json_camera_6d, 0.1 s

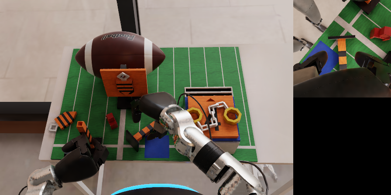R -8 79 769, -32 68 66, -60 -69 41, 47, tips -14 56 130, -16 113 127, -48 44 59. L -151 113 770, 2 -62 78, 100 0 -4, 15, tips 7 77 122, 9 99 129, 47 44 55. Camera 757, -5 -52 -85
{"right": {"position": [-0.008, 0.079, 0.769], "rotation": [-0.734, 0.261, -0.627, -0.597, -0.688, 0.412], "gripper": 0.047, "thumb": [-0.014, 0.056, 0.130], "index": [-0.016, 0.113, 0.127], "middle": [-0.048, 0.044, 0.059]}, "left": {"position": [-0.151, 0.113, 0.770], "rotation": [-0.026, -0.781, -0.623, 0.999, -0.005, -0.036], "gripper": 0.015, "thumb": [0.007, 0.077, 0.122], "index": [0.009, 0.099, 0.129], "middle": [0.047, 0.044, 0.055]}}

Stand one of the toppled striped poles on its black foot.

{"right": {"position": [-0.008, 0.079, 0.770], "rotation": [-0.734, 0.261, -0.627, -0.597, -0.688, 0.413], "gripper": 0.044, "thumb": [-0.014, 0.056, 0.130], "index": [-0.016, 0.113, 0.127], "middle": [-0.048, 0.044, 0.059]}, "left": {"position": [-0.153, 0.113, 0.777], "rotation": [-0.024, -0.777, -0.629, 0.999, -0.006, -0.031], "gripper": 0.000, "thumb": [0.007, 0.077, 0.122], "index": [0.009, 0.099, 0.129], "middle": [0.047, 0.044, 0.055]}}
